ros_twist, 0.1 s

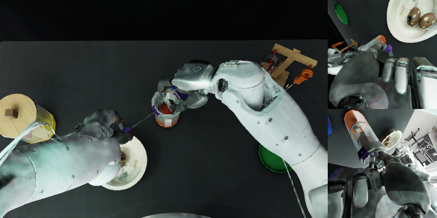R 458 -4 180, -24 45 -86, -87 -50 -1, 27, tips -52 -74 198, -49 -111 198, -26 -72 102, -8 -80 92, 10 -87 83. L 381 115 160, -12 -37 -92, 71 62 -34, 12, tips -40 87 189, -42 109 190, -23 77 100, -6 82 91, 13 89 80. Camera 243 18 951, 24 -1 -97, -3 -100 0

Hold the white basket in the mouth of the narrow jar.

right_twist: {linear: {x: 0.000, y: 0.000, z: 0.000}, angular: {x: 0.00, y: 0.00, z: 0.00}}
right_gripper: {position: 0.000}
right_thumb: {thumb_x: 0.000, thumb_y: 0.000, thumb_z: 0.000}
right_index: {index_x: 0.000, index_y: 0.000, index_z: 0.000}
right_middle: {middle_x: 0.000, middle_y: 0.000, middle_z: 0.000}
right_ring: {ring_x: 0.000, ring_y: 0.000, ring_z: 0.000}
right_little: {little_x: 0.000, little_y: 0.000, little_z: 0.000}
left_twist: {linear: {x: 0.002, y: -0.008, z: 0.002}, angular: {x: 0.00, y: 0.00, z: 0.00}}
left_gripper: {position: 0.000}
left_thumb: {thumb_x: 0.000, thumb_y: 0.000, thumb_z: 0.000}
left_index: {index_x: 0.000, index_y: 0.000, index_z: 0.000}
left_middle: {middle_x: 0.000, middle_y: 0.000, middle_z: 0.000}
left_ring: {ring_x: 0.000, ring_y: 0.000, ring_z: 0.000}
left_little: {little_x: 0.000, little_y: 0.000, little_z: 0.000}
